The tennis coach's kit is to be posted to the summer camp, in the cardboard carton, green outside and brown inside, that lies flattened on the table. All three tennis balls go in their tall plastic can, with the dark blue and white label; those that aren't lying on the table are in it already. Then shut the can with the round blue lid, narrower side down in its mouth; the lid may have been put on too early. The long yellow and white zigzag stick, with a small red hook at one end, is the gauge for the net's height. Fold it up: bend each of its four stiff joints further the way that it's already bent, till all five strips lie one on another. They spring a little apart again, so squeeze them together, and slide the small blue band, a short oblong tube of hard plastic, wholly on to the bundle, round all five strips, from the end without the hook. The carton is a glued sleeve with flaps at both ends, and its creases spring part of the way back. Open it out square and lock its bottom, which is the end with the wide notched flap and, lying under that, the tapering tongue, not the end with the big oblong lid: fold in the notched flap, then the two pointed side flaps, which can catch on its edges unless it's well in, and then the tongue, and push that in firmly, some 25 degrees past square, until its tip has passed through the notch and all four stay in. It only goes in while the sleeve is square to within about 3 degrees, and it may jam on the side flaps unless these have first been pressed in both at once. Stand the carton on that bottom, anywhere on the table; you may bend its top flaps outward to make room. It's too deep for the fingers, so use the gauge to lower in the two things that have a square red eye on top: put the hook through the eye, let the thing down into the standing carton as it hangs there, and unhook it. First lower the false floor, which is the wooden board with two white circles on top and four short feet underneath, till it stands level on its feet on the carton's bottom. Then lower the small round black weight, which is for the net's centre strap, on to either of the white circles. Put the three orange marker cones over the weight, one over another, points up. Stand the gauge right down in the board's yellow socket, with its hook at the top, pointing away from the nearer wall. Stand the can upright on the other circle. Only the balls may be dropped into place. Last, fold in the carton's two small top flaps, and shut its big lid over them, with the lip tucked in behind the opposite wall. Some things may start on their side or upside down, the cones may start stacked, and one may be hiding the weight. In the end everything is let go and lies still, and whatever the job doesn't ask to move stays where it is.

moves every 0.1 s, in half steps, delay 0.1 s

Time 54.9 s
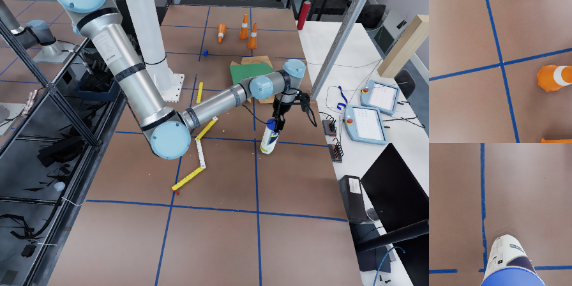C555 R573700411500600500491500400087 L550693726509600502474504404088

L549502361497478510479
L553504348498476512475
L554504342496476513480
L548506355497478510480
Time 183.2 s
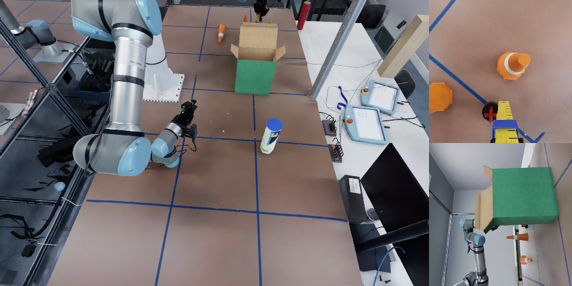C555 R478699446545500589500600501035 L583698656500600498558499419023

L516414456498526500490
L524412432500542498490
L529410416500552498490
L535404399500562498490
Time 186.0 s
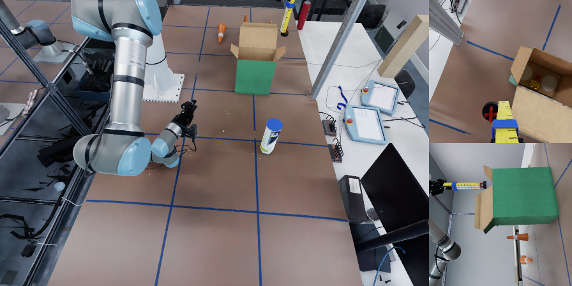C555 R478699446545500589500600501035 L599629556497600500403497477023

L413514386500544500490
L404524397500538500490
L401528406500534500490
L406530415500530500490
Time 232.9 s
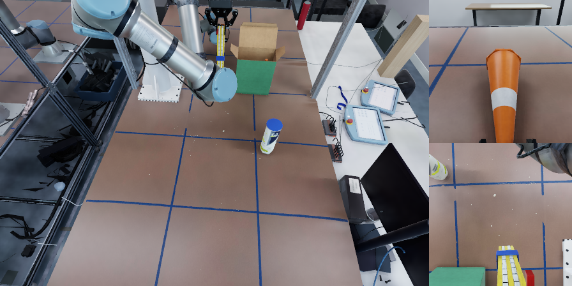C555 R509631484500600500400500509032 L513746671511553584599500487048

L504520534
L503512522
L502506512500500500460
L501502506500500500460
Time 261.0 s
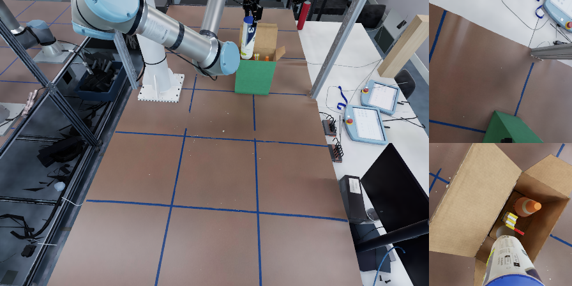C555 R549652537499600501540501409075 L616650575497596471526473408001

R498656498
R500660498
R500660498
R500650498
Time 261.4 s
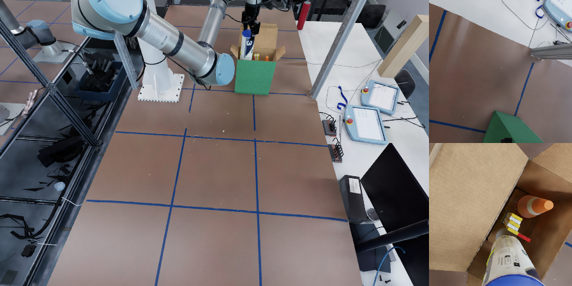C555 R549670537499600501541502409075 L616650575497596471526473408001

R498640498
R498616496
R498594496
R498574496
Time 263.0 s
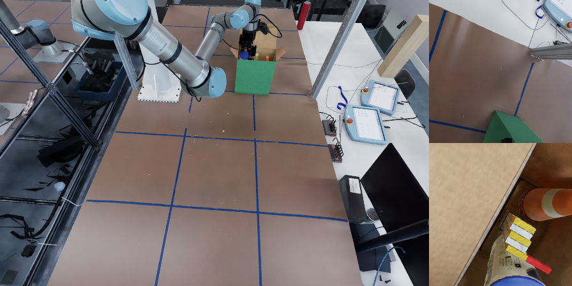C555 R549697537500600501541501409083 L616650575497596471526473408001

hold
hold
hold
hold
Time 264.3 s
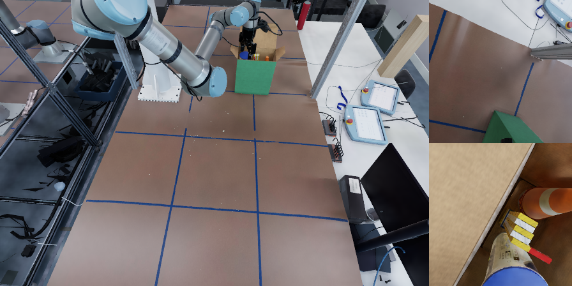C555 R548690537499600501541501409083 L616650575497596471526473408001

R468384500521454475476 L500504488500504500499
R456390500528438468476 L499510474500508502499
R447400495533428461465 L497524442500520502499
R441404498537422459471 L493538412499530504499
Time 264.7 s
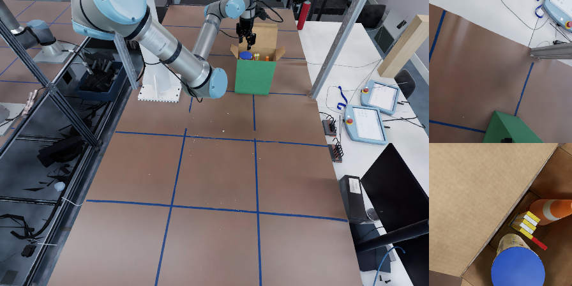C555 R544676537508599511558504419069 L616650573497596471525473407001

R430422501537418457462 L490554374497544504499
R420436504538416455471 L488566346497554506499
R408460508538414455462 L482574327497554506499
R401480511538414455471 L476576316497550506499
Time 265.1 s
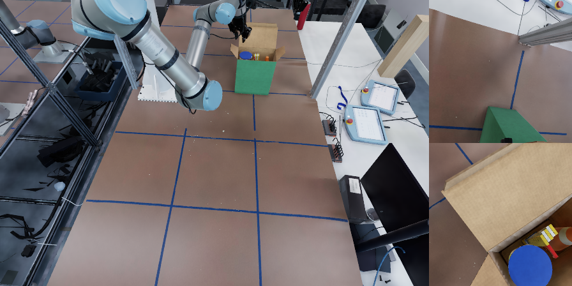C555 R535667537518593532583503444040 L615657558489595472508472404001

R401498511537418457464 L469572325499536504499
R403510513537422459473 L465566335498524502499
R417528511530436466475 L467570367498514500499
R431542509525448473484 L470574393500506500499
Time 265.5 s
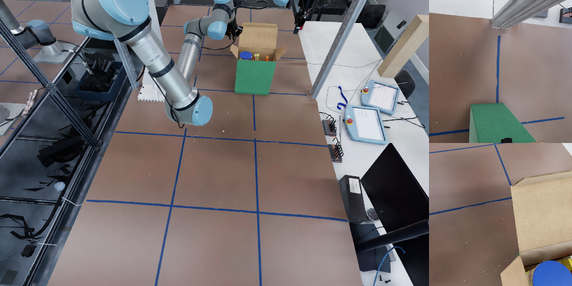C555 R524667539519583552597493475011 L612665538484595473495472404001

R452562504516466482489 L479584428
R470578502509480489500 L484594454
R486576502505490493500 L489584475
R496572501 L492574487
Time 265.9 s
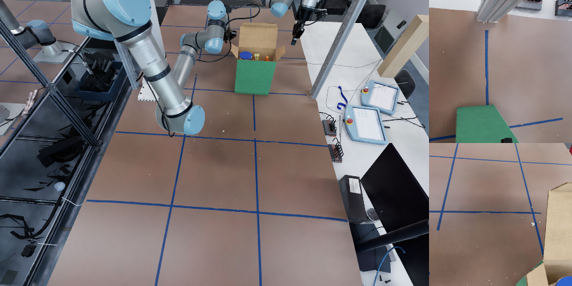C555 R518674539518578560598487488000 L609676530483595473494472404001

R510554499 L483552494
R524538497 L474536499
R544516494 L456516504
R560500492 L440500508
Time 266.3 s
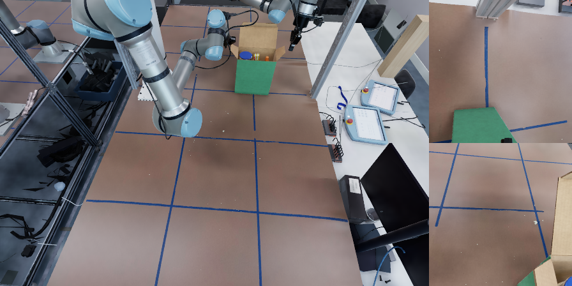C555 R519680539518578561598486489000 L607681529483595473493472404001

R579486490 L425488510
R590480490 L413484511
R599488487 L405492512
R601496487 L401500513
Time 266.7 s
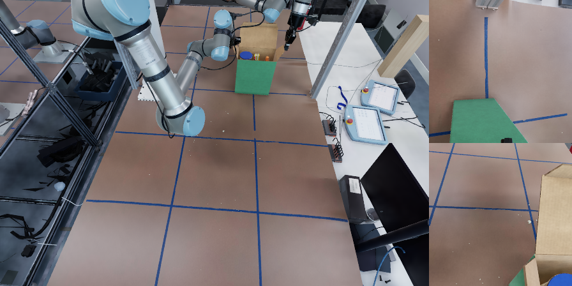C555 R528679538518578561598486489000 L598679530484595473493472404001

R597512487 L405516512
R591524488 L411528512
R575538490 L427542510
R563548492 L439552508
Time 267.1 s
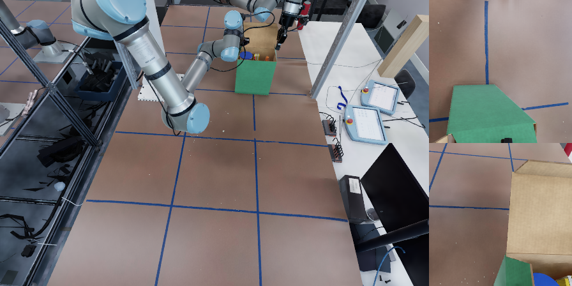C555 R539680537518578561598486489000 L587681531484595473493472404001

R548550494 L456552506
R536546495 L468550504
R522522497 L480526503
R512500498 L490502501
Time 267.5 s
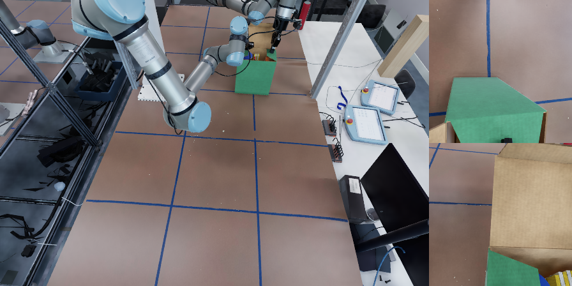C555 R544686537518578561598486489000 L582687532483595473494472404001

R504464498 L500468500
R496438499 L508440499
R492418499 L512422500
R490412501 L516410498
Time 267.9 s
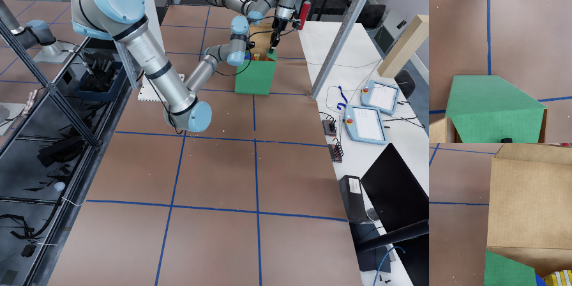C555 R544682537518578561598487489000 L582683532483595473494472404001

R492422501 L514422498
R494434501 L512434498
R496454501 L508454499
R500470500 L506470499
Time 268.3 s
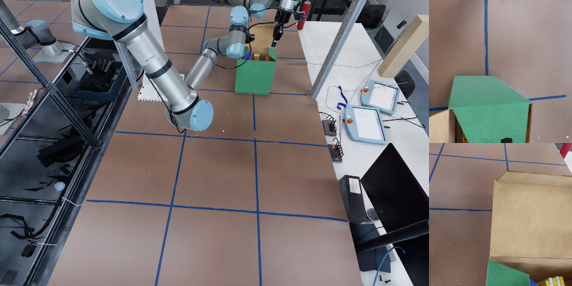C555 R542673537518578561598487489000 L584675531483595473494472404001

R502484500 L504482499
R502490500 L502488500
R504494499 L502492500
R504496499 L502494500
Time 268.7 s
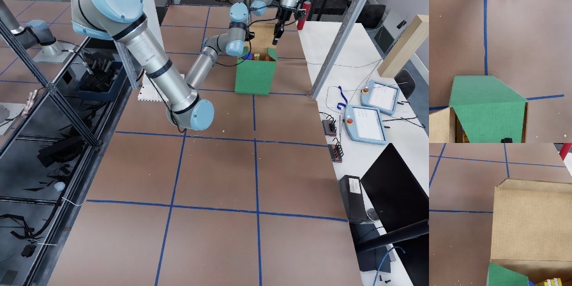C555 R542671537518578561598487489000 L584673531483595473494472404001

R504496499 L502496500
hold
hold
hold
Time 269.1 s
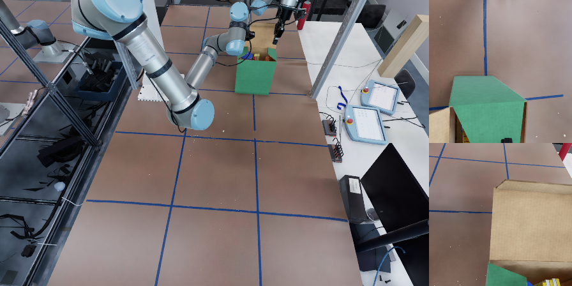C555 R542671537518578561598486489000 L584672531483595473494472404001

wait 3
R507502489496500502500 L500488500
R514502480495500505500 L500474500498500498499
R535500455489500509500 L499442504496500499514
R552498433484500514500 L497412508494500497509
R571498408479502521500 L494402529491500495516
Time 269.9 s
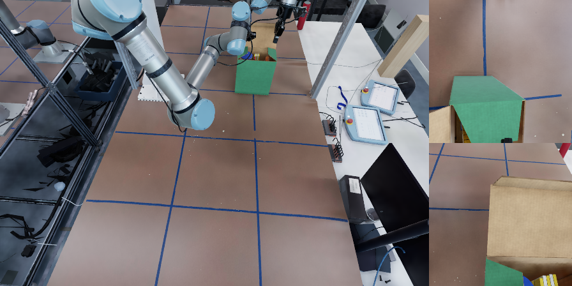C555 R545671533516580558599488489000 L584668532484595472494471405001

R584496388475502523500 L492402547489500495516
R579508381475502523500 L485422585489500493517
R571520376477502521500 L481446619489498495513
R550534389484502516500 L474466655489498493522
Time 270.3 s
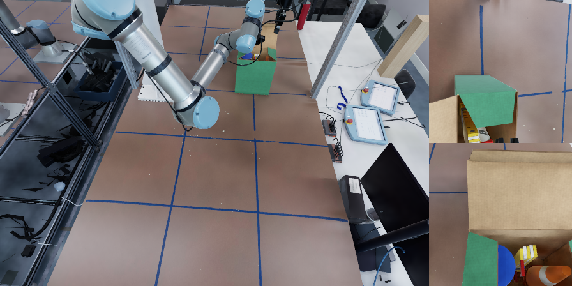C555 R554671520509587549599496489000 L583657538486594468493467406017

R534544401489500511500 L469482683487498494518
R518546421495500507500 L467492696487498494523
R508544438 L465500698487498494519
R503532459 L469518679487498494522
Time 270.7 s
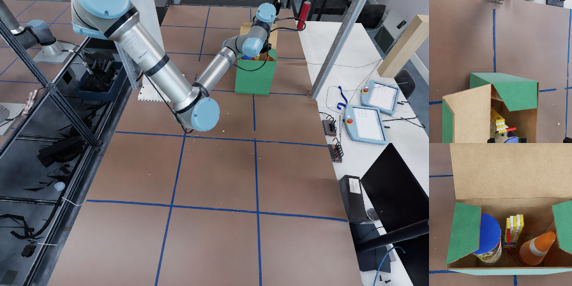C555 R558676509505589546599500489000 L580655560489592463492462408035

R501522474 L472534659489500493517
R500512486 L480568628489500493526
R501508492 L485596601489498493521
R501504496 L491626572489498493529
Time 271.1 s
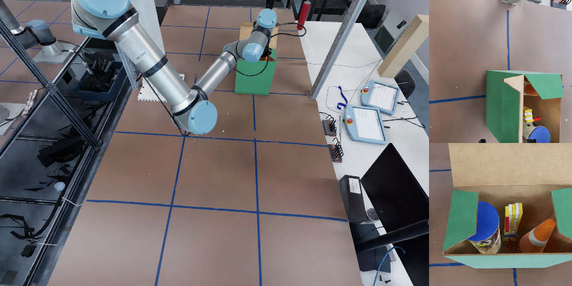C555 R558678506504589546599500489000 L577660578492591458491458410052

L493648551489498493525
L493648525491498495521
L495640505494500497515
L493612493496500499509
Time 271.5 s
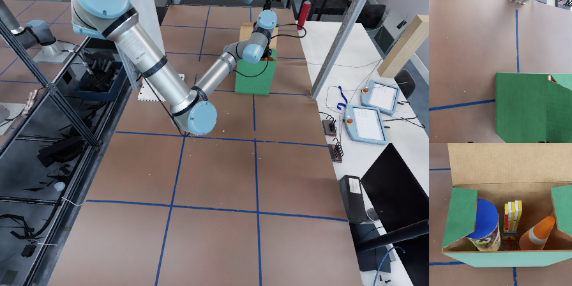C555 R558679506504589546599501489000 L577676583495589454491454412077

L494588485
L493548477
L494514471
L491478449
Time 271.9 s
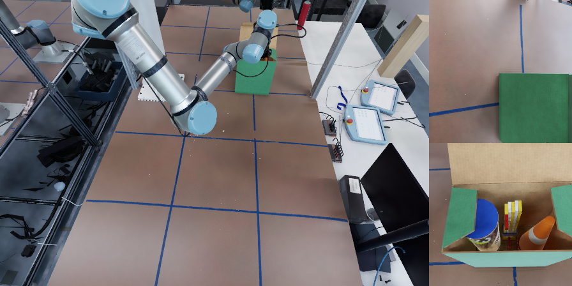C555 R558679506504589546599501489000 L576685581495588454490453412080

L491450429496500501500
L488440407
L486438389492500501500
L482452375492500501500
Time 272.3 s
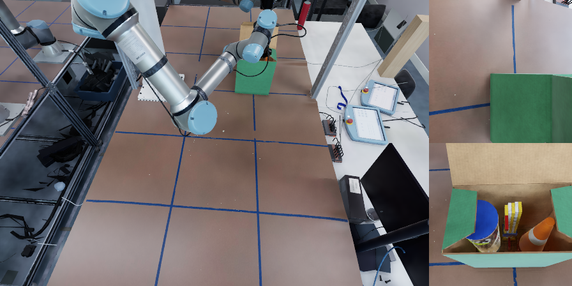C555 R558678506504589546599501489000 L576679572495588452490452413080

L481466367490500501500
L483494365490500501500
L482516363488500502500
L484540375488500504500
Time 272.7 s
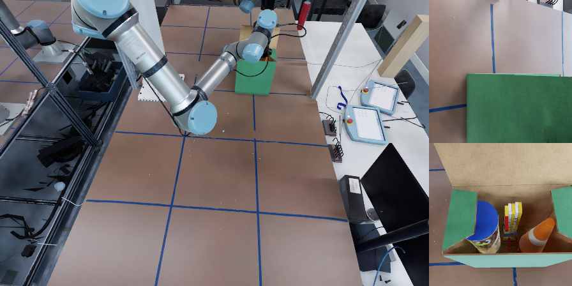C555 R558678506504589546599501489000 L574675557495586449490448415080

L485558387488500504500
L487570413484500504500
L490576435478500503500
L492570453488500502500
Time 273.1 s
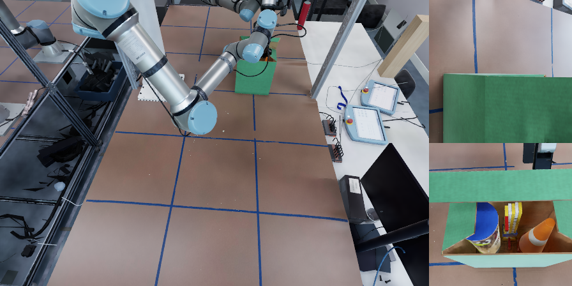C555 R558678506504589546599501489000 L573682544494582444491443418080

L491562463498500500500
L492546473510500499500
L493534479518500500500
L494522485516500500500
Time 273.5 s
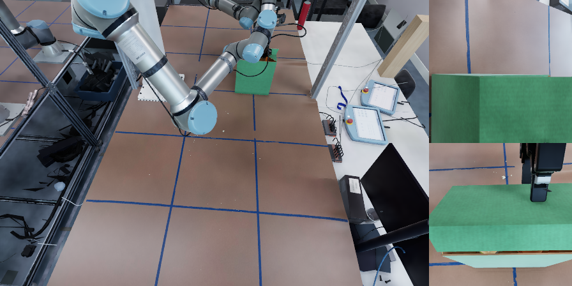C555 R558679506504589546599501489000 L572688540494582443491443418080

L495514491512500498500
L495508493506500499500
L495506495
L496504497
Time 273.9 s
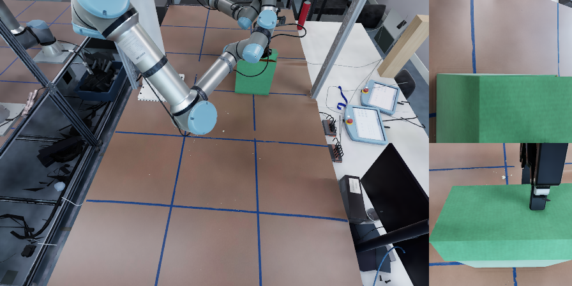C555 R558679506504589546599501489000 L572690539494585447491447416080

L496504497
L496502499
hold
hold
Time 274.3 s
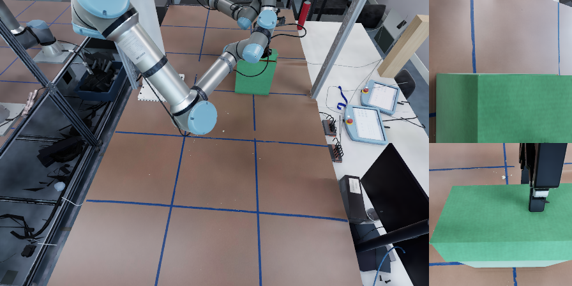C555 R558679506504589546599501489000 L572690539494585447491447416080

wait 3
R502508512
R503514524
R505522536
R504528546502502500500
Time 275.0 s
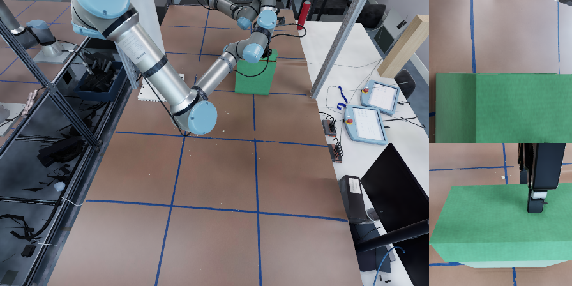C555 R559679507505589546599500489000 L571690539494585447491447416080

R504528546
R504526546
R504524544
R503522542
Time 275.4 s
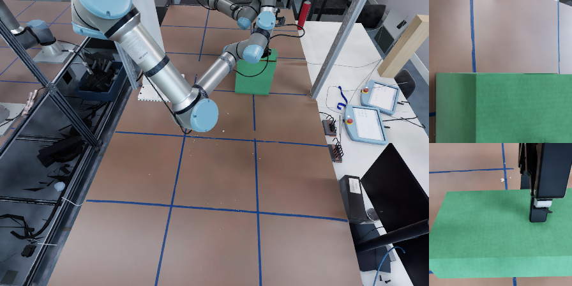C555 R559682513505589546599500488000 L571690539494585447491447416080

R503520538
R502518534
R501514526
R500510518
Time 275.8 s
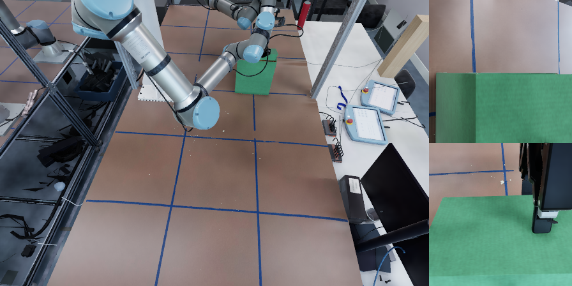C555 R560684517505588546599500488000 L571690539494585447491447416080

R500506512
R499504508
R499502506
hold
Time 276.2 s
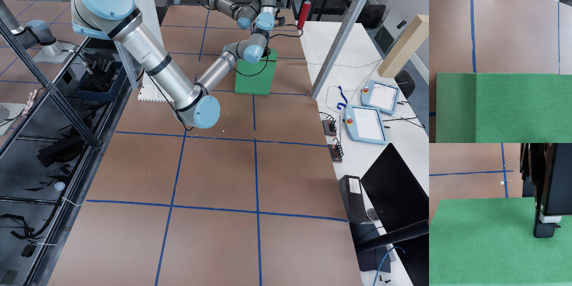C555 R560685518505588546599500488000 L571690539494585447491447416080

hold
hold
hold
hold
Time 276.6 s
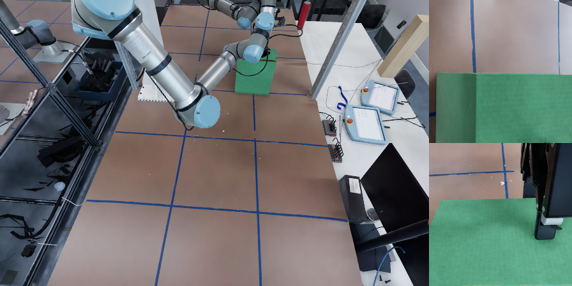C555 R560685518505588546599500488000 L571690539494585447491447416080

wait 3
R500502500 L500502498504500499500
R500506500 L502502498508500499500
R500512500 L501504496514502498500
R500516500 L499506496520502497500
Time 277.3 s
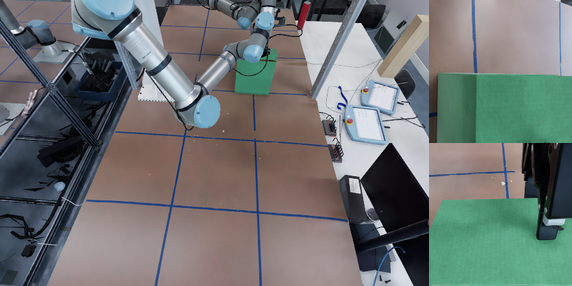C555 R560685518505588546599500489000 L572690539495586449491449415080

R500518498 L499506494520502499500
R502520498 L497508494518502500500
R502516498 L495508495516502500500
R502512498 L495508495516502498500
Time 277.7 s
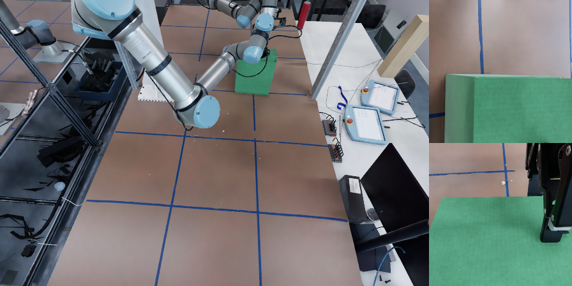C555 R560687519505588547599500489000 L572691539495590456490456411080

R501510496 L496508497516500498500
R501508496 L496508497516500498500
R500504486 L496506497512500498500
R499500476 L496504497508500501500
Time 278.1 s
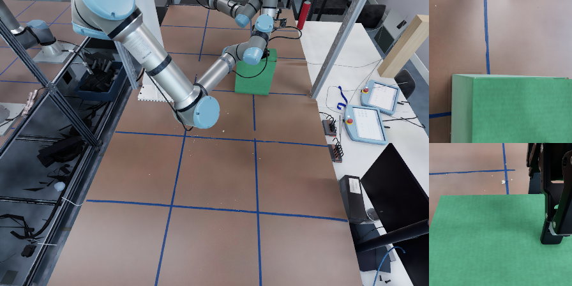C555 R560688518505588547599500489000 L572691539496593462490462408080

R496486456 L496502497
R494468440 L496504497
R497454430 L496504497
R495448428 L496502499
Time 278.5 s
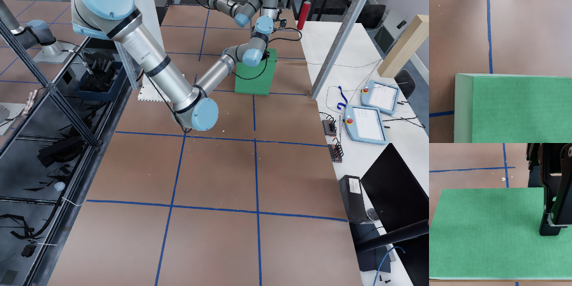C555 R559687513505588546599501489000 L572692538496593464490464407080

R496452438
R497458448
R499470464
R501480478
